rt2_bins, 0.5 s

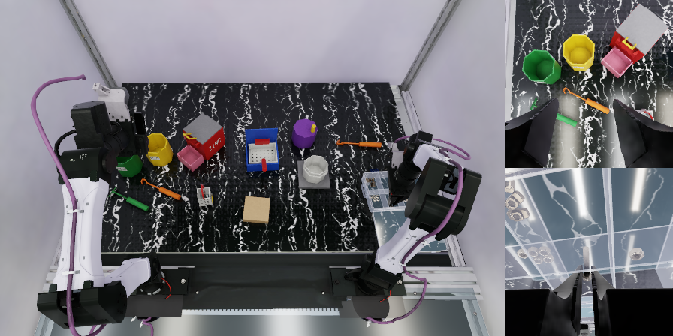R 246 -425 19, 5 0 -100, -7 -100 0, 5. L 299 326 289, 81 0 -58, 0 -100 0, 61. Camera -176 11 952, 51 1 -86, 0 -100 -1

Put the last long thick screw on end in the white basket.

0 135 157 161 148 107 147 255 128 128 128 128 128 128 71
